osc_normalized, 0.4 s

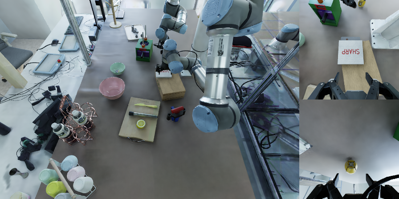R 229 -254 89, -34 -62 -71, 88 -48 0, 87. L 289 259 164, 0 -22 -97, -100 -3 0, 88. Camera 397 1114 1000, 1 -59 -81, -100 -2 1

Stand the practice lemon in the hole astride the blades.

[-0.074, -0.127, -0.148, 0.002, -0.001, -0.023, -1.00, 0.000, 0.000, 0.000, 0.000, 0.000, 0.000, -1.00]
